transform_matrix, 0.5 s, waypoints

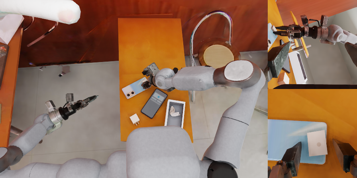R 526 -22 21, 34 25 -91, 60 -80 0, 53. L 398 241 165, 41 -90 14, -35 -1 94, 86. Camera -11 52 1273, 37 0 -93, -3 -100 -1
right matrix: 0.728 0.597 0.337 0.526 0.541 -0.803 0.252 -0.022 0.421 -0.001 -0.907 0.021; gripper: 0.053
left matrix: 0.842 -0.348 0.413 0.398 0.436 -0.012 -0.900 0.241 0.318 0.937 0.142 0.165; gripper: 0.086

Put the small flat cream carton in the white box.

right matrix: 0.723 0.603 0.337 0.527 0.547 -0.798 0.253 -0.021 0.421 0.001 -0.907 0.021; gripper: 0.000
left matrix: 0.842 -0.348 0.412 0.398 0.436 -0.012 -0.900 0.241 0.318 0.937 0.142 0.165; gripper: 0.087
